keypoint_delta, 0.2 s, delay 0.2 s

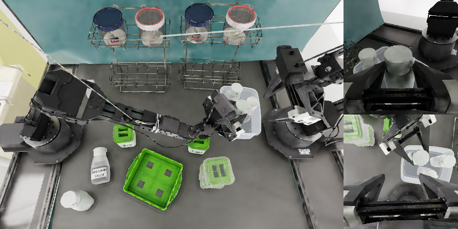R 256 433 243, -42 91 -1, 0 1 100, 62. L 218 545 297, 84 21 49, 50 3 -87, 46. Camera 701, -1 89 45, 100 1 0

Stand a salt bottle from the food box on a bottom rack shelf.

R500500500500500495500500504 L499469499493489515514493481
